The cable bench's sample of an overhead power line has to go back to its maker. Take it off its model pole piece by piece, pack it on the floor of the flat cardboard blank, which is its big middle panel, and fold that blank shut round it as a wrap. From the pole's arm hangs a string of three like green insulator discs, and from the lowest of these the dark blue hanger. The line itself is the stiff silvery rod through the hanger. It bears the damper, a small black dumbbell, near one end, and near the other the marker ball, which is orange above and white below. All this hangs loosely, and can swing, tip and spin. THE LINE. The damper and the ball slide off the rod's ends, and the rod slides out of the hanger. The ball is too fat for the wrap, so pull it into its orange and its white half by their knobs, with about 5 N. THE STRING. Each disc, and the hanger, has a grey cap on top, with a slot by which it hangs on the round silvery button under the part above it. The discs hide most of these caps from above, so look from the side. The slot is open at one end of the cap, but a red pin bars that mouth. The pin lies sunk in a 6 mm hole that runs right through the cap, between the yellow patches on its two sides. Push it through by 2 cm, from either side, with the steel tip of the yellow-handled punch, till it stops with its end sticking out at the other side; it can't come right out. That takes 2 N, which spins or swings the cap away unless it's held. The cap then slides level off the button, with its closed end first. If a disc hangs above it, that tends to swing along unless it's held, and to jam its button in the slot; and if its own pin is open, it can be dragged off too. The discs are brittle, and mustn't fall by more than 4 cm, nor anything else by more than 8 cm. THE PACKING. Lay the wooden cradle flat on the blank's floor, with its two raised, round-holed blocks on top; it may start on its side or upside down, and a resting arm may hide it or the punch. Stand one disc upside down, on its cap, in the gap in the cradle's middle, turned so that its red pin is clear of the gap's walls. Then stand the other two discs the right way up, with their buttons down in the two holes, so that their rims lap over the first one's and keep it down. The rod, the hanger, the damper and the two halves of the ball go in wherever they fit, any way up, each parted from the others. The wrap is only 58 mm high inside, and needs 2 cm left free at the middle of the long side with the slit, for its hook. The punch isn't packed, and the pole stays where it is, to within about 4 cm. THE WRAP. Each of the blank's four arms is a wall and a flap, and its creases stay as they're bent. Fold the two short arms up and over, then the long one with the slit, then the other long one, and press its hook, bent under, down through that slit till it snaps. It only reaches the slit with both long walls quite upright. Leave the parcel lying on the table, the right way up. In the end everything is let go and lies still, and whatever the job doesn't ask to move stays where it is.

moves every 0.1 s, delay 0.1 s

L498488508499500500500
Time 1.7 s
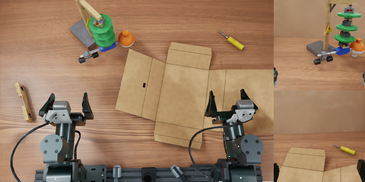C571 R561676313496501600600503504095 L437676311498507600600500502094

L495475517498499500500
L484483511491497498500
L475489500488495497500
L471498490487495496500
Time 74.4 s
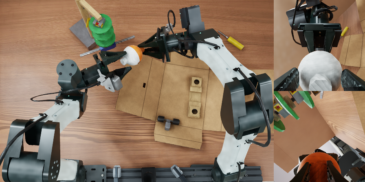C571 R491677350404526495525580445021 L486669336590504544522582447045

R503500502 L498503501
R503500502 L498503501
R502500502 L498503501
R502500502 L498502501
R502500502 L499502501
R503499502 L499502501
R502500502 L499502501
R502499502 L499502501
R503500502 L499502501
R503499502 L499502501
R502499502 L499501501
R502499502
R502499501
R502499501
R503499501 L499501501499500500460
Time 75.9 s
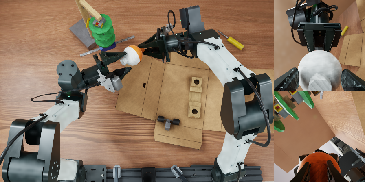C571 R491678350404526495524580445021 L485670336590504544522581446045

R502499502 L499501501499500500460
R499497498 L500500501500500500478
R498497497 L501500501500500500480
R498497497 L501500501500500500480
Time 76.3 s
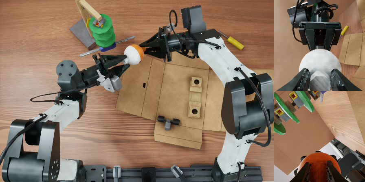C571 R492678351404527497524580445021 L485670336589505545523581446021

R498497497 L501500501500500501480
R498497497
R498497497
R498496497
R498496497
R498496498
R498496498 L500498501
R498496498 L500498502
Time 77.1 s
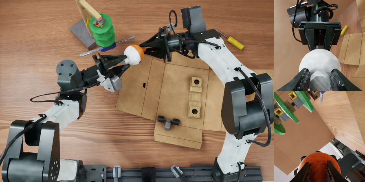C571 R492678351404527497524580445021 L485670336589505545522581446021

R498496498 L500498502
R498496498 L500498502
R498496498 L500499502
R498496498 L500499501
R498496498 L500498501
R498496498 L500499501
R502497501 L497497498
R505499505 L493496495
R508499508 L491495492
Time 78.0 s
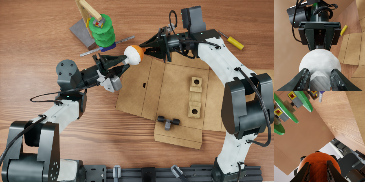C571 R492679350404527496525579444021 L485670336590506544522581445021

R509499512 L489496492
R511502515 L488498492
R512505516 L486499492
R515506519502503499490 L485499491
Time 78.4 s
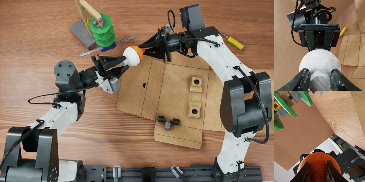C571 R491677349404525491525579444021 L484669334590506544522581445021

R518507522502504499490 L485499491
R521508525502506498490 L486500493
R521508525502507497490 L488501495
R516510520502506496490 L495499495
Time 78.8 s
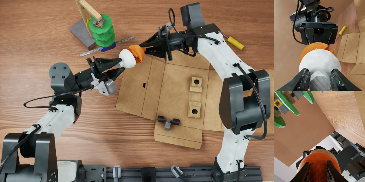C571 R492677350403522489524580445021 L481669332589506545522580445021

R510515515501504495490 L498495496
R508516514501504494490 L498495496
R507517515502505494490 L498494496
R508519516501505494490 L498495496
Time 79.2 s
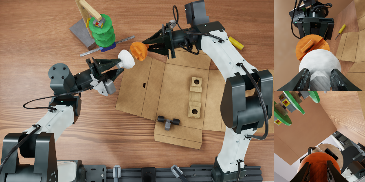C571 R495674351403521491522581445021 L480670332589507546523580444021

R508519515501505494490 L499495496503501500490
R508520514500505494490 L499494496503501499490
R508520514500505493490 L499494496503501499490
R508520515500505493490 L499495496
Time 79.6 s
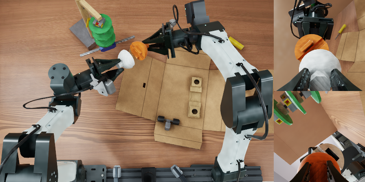C571 R495674351402520491522581446021 L480670332589507546523580444021

R508520515500505493490 L499495496
R508520516500505494490 L499495496
R508520516500505494490 L499495496
R500500500500500500490 L500500500500500500490
hold
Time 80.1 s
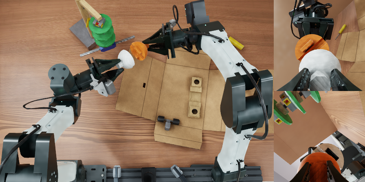C571 R495674351402520490522581446021 L480670332589507546523580444021

R501502502
R503506505501503497490 L501497499
R504508507501504495490 L500495498503502500490
R504509506500504495490 L500493496503502500490
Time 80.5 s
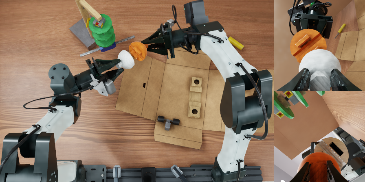C571 R494672350402516488520582446021 L480670332588507546523579443021

R504509505499504495490 L499492495504502499490
R504509505499504495490 L499492496504502499490
R504509505499504495490 L499493495503502499490
R504509505500503495490 L499495495
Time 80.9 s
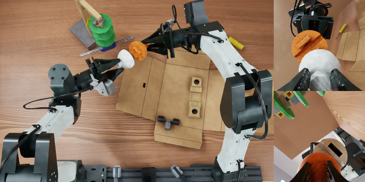C571 R494672350402516488520582447021 L480670333588507546523580445021

R504509505500503495490 L499495495
R504509506500503495490 L499495495
R504508507502503495490 L499495495
R504508507502504495490 L500495496
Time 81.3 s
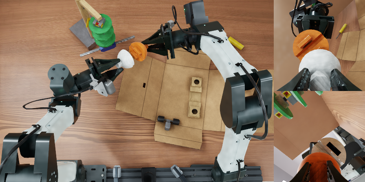C571 R494672349402516487520581445021 L480670332588506546523580445021

R503507508503504496490 L501496496
R503507508502504496490 L501496497
R504509506500504495490 L500496498
R504509505499503495490 L500496498
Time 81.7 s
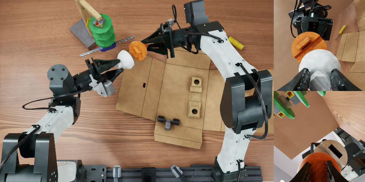C571 R494672350402516488520582447021 L480669332589506545523580445021

R504509505499503495490 L500496498
R504509506500503495490 L500496499
R504508507502503495490 L500497499
R503508507503503496490 L500497499
